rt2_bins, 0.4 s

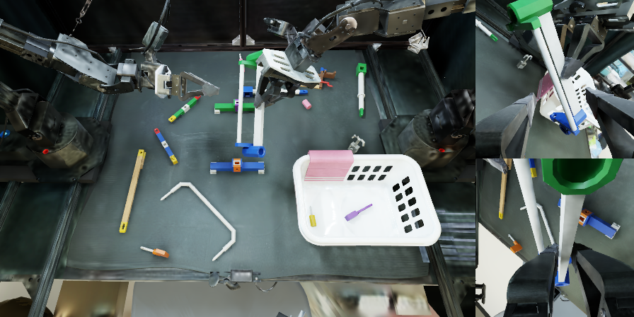R 0 -38 208, -8 60 -80, 32 -74 -59, 8. L 21 59 228, 0 -99 -11, -72 -8 69, 47. Camera -399 -5 674, 50 2 -87, 1 -100 -2

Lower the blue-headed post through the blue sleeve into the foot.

0 122 128 128 128 128 129 255 139 128 114 151 167 146 64
